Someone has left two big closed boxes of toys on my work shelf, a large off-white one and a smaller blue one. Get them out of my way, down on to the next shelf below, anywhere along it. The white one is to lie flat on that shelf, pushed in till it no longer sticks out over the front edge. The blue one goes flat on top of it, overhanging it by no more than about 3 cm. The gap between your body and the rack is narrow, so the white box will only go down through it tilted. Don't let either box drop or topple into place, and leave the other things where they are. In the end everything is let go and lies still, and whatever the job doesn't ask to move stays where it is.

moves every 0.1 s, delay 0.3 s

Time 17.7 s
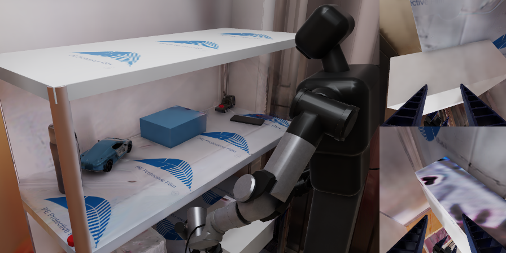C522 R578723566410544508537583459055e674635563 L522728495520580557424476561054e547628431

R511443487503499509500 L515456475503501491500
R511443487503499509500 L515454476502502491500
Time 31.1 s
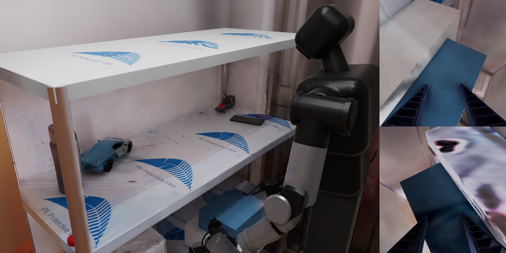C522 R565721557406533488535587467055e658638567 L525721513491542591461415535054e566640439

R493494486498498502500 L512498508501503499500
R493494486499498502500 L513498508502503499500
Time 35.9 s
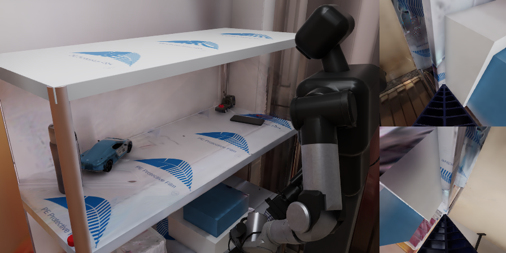C522 R575736534427565480563554444000e665637565 L548736505490578562437446556000e582636422

hold
hold
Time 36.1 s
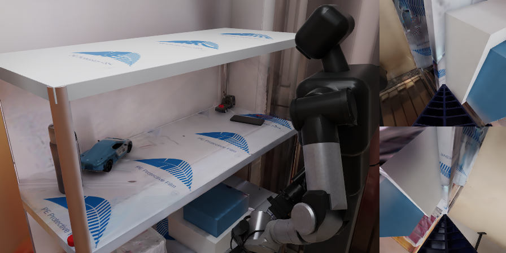C522 R576734534426565480563554444000e667637565 L549734505489577562437446556000e583635420

hold
hold
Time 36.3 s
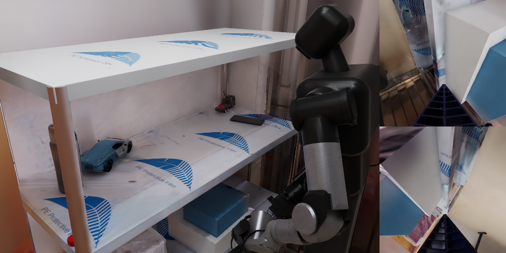C522 R575733533426564480563554444000e667637565 L549734505489577562438446556000e583635420

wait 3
R500500500500500500540 L500500500500500500540
R500500500500500500540 L500500500500500500540
R500500500500500500540 L500500500500500500540
R500500500500500500540 L500500500500500500540
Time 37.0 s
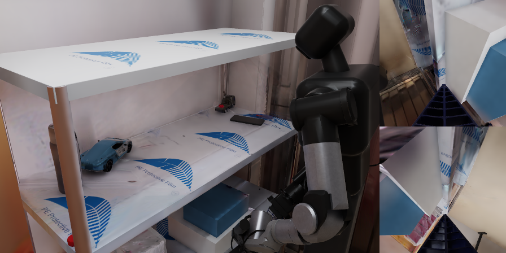C522 R576733534426564480563554444011e668637565 L549734504489577562437446556010e583635420

R500500500500500500540 L500500500500500500540
R500500500500500500540 L500500500500500500540
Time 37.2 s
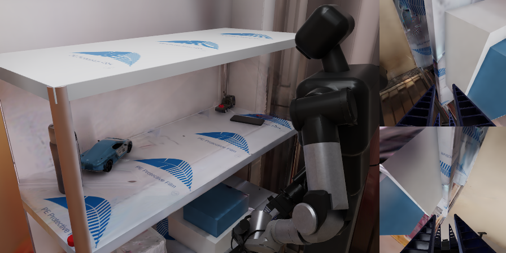C522 R576733534426564480563554444044e668637565 L549734504489577562437446556042e583635420

R500500500500500500529 L500500500500500500529
R500500500500500500515 L500500500500500500515
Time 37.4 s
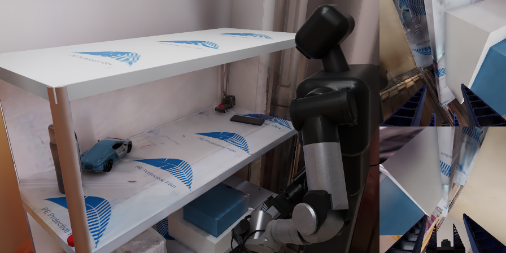C522 R576733534426564480563554444074e668637565 L549734504489577562437446556073e583635420

L500500500500500500505
hold
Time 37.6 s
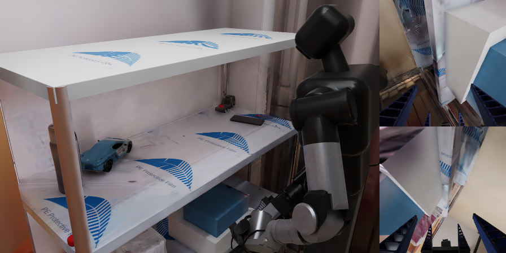C522 R576733534426564480563554444099e668637565 L549734504489577562437446556098e583635420

hold
hold
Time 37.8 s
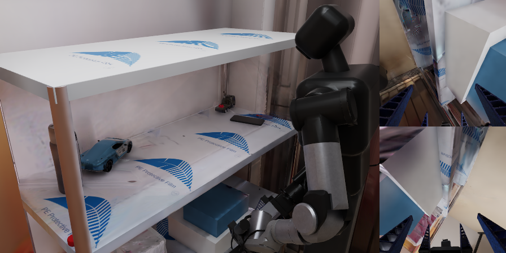C522 R576733534426564480563554444103e668637565 L549734504489577562437446556102e583635420

hold
hold
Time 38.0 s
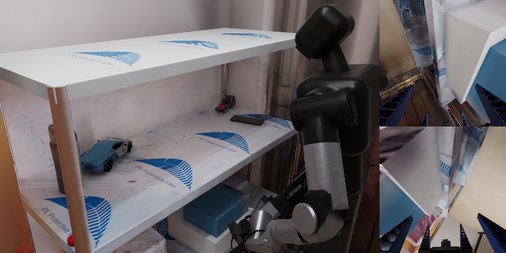C522 R576733534426564480563554444103e668637565 L549734504489577562437446556102e583635420

hold
hold
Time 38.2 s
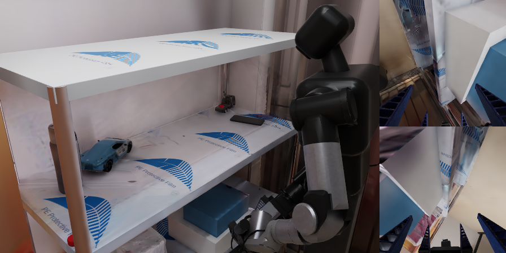C522 R576733534426564480563554444103e668637565 L549734504489577562437446556102e583635420

hold
hold
